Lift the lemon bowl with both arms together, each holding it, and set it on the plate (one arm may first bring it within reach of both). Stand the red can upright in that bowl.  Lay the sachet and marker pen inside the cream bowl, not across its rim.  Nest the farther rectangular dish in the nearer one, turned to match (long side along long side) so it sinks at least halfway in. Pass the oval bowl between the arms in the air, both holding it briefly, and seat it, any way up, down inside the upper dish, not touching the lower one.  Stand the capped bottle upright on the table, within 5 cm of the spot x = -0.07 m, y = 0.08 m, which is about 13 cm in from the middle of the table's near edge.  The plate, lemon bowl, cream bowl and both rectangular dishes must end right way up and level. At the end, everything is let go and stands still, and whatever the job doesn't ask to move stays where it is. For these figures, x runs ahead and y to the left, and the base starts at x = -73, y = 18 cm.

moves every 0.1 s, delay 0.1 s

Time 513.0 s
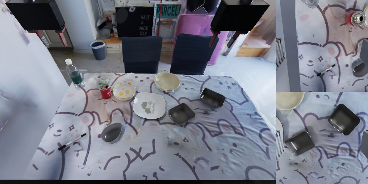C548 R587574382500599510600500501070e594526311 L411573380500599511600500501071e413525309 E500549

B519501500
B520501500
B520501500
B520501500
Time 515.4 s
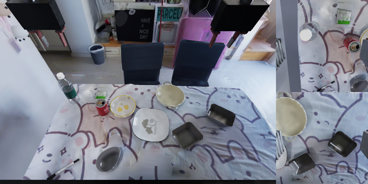C549 R587572384500599510600500500070e593524312 L411571383500599511600500501071e412524311 E500549

B519501500
B519501500
B519502500
B514502500
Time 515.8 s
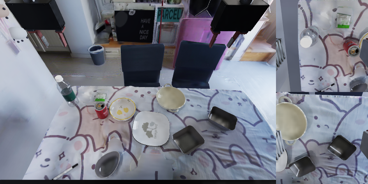C549 R590576376500599510600500499070e596527304 L414575376500599511600500500071e414527304 E500549

B509501500
B505501500
hold
hold
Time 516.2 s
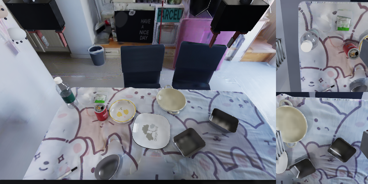C548 R588574382500599510600500499070e594526310 L412573383500599511600500500071e413526311 E500549

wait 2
L501507501499501500500e498500500
L504526503497506500500e496505502
L508550505496512500500e494514505
L516571504495517499500e491521507
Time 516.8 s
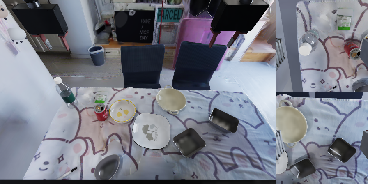C548 R588574382500599510600500499070e594526310 L414581384501600508600500493071e411528312 E500549

L525585501495523498500e490527509
L536591494496527496500e492537510
L550592487498530493500e489538508
L561581481501532490500e488537506
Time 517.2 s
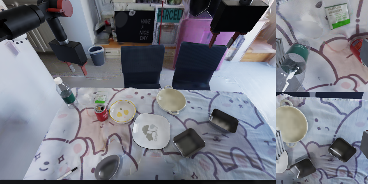C548 R588575382500599510600500499070e594526310 L427618383506600501591495458071e405539315 E500549

L568567476503532488500e487535503
L570550474506529486500e488532502
L564533475507524486500e487526500
L550517480506518488500e491519499
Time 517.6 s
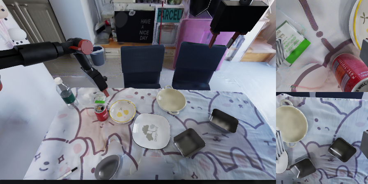C548 R588575382500599510600500499070e594526310 L456644373525597501561485422071e400552316 E500549

L530507488503510492500e495511499
L511502496501503497500e498504500
hold
hold
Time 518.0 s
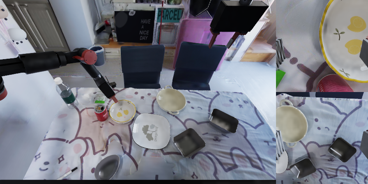C548 R588575382500599510600500499070e594526310 L466647369534594501549483415071e398557316 E500549

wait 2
R498503501500499500500e499500500
R493512504500495499500e496501500
R484525507500489498500e492503501
R475538509500484497500e489504501
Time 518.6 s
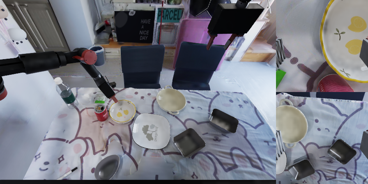C548 R586579383500599510600499505070e593527311 L466647369534594501549483415071e398557316 E500549

R466550507499479496500e485507502
R456559504499474496500e483508502
R446565498500469496500e482506500
R436565490501464497500e482507499
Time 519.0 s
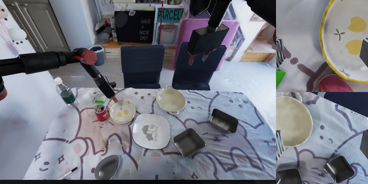C548 R570602386502599510592494539070e587530311 L466647369534594501549483415071e398557316 E500549

R426565481502461499500e480510499
R419564470503458501500e479509498
R413558458503457503500e478510498
R411550447503458504500e478511497
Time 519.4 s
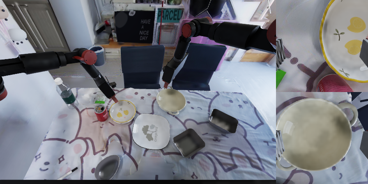C548 R538629376496599514554491584070e579534311 L466647369534594501549483415071e398557316 E500549

R413540440504459506500e480510497
R419530436504462508500e482508496
R429520437504466509500e485506496
R442512442503472509500e488505496
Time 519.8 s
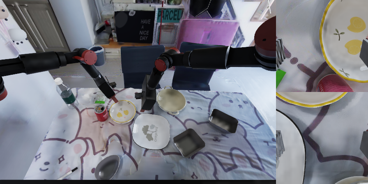C548 R502645351478597512499487599070e571537310 L466647369534594501549483415071e398557316 E500549

R458506454502480507500e491504497
R476502473501489504500e494502498
R491500490501496502500e498501499
R498500499
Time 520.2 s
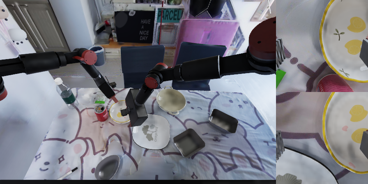C548 R487648335467594508475483595070e567539309 L466647369534594501549483415071e398557316 E500549

hold
hold
hold
hold
R499503500499500500460 L501503500500500500460
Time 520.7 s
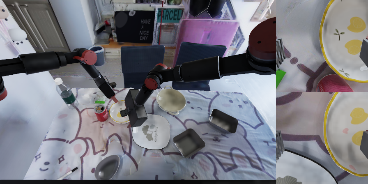C548 R486648335467594508475483595070e567539309 L466647369534594501549483415071e398557316 E500549

R499507501499500500460 L502506500500500500460
R498509502500500500470 L503508500500501500470
R498509502500500499482 L503508501500501500482
R498509501500500499493 L503508500500500500493
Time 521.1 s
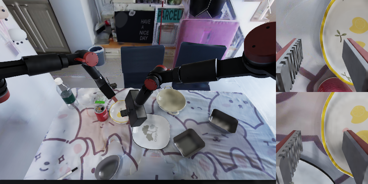C548 R486651336467594508476484596035e567542310 L467650369534594501549484414036e399559316 E500549

R498508501 L502508500
R498507502 L502507500
R498507501 L502506500
R498507500 L502506500
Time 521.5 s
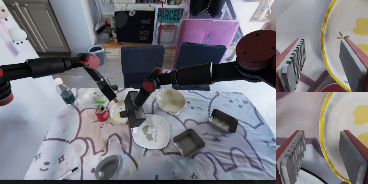C548 R485654337467594508476484596031e565545310 L468653370534594501549483414032e401561316 E500549

R498506500 L502505500
R498505501 L502505500
R498504501 L502505500
R498504500 L502504500
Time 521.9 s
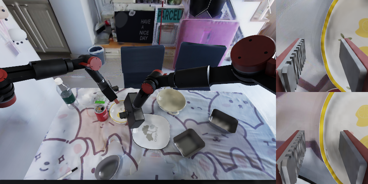C548 R484656337467594508476484596030e564547310 L469655370534594501549483414032e402563316 E500549

R499503500 L502503500
R499503500 L501503500
R499503500 L501502500
R499503500 L501502500
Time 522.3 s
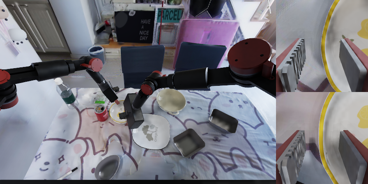C548 R484658337467594508476484596030e563549310 L469657370534594501549484414032e403564316 E500549

R499502500 L502503499
R499502500 L502503499
R499503500 L501503500
R499503500 L501502500
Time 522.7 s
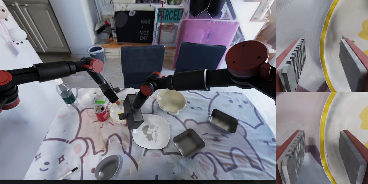C548 R483659337467594508476484596030e563550309 L470658370534594501549484414032e404565316 E500549

R499503500 L501502500
R499503500 L501503500
R499503501 L501503500
R499503501 L501503500
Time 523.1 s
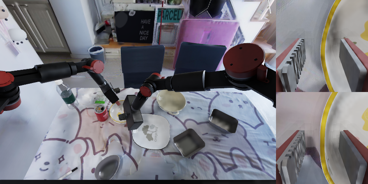C548 R483660337467594508476484596030e562551309 L470659370534594501549484414032e405566316 E500549

hold
hold
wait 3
R500499500500500500495 L500499500500500500495
R500499500500500500495 L500499500500500500495
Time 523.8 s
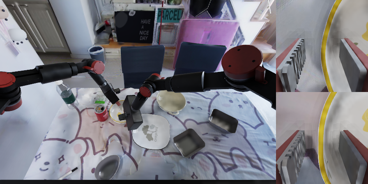C548 R483661337467594508476484596029e562552309 L470660370534594501549484414031e405566316 E500549

R500500500500500500490 L500500500500500500490
R500500500500500500490 L500500500500500500490
R500499500500500500490 L500499500500500500490
R500499500500500500491 L500499500500500500490
